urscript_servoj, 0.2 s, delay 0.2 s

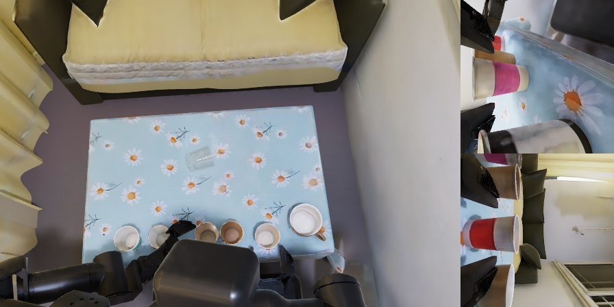R joints 16 -16 45 -50 34 -71 -79, 205 -143 59, 99 0 17, 0 -100 -1, 82. L joints -40 67 -100 -129 -138 -12 -19, 236 48 59, 38 -67 -64, 87 50 0, 82. Camera 73 -36 1298, 33 -1 -94, -7 -100 -1
servoj([0.2869, -0.2810, 0.7783, -0.8721, 0.6006, -1.2406, -1.3770]) # right
rq_move(0) # right
servoj([-0.6915, 1.1770, -1.7389, -2.2573, -2.4040, -0.2016, -0.3372]) # left
rq_move(0) # left

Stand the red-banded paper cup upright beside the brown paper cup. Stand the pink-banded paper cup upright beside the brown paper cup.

servoj([0.4449, -0.3291, 0.7011, -1.0883, 0.5995, -1.1755, -1.2999]) # right
servoj([-0.7198, 1.3195, -1.7386, -2.4010, -2.4042, -0.2190, -0.3182]) # left
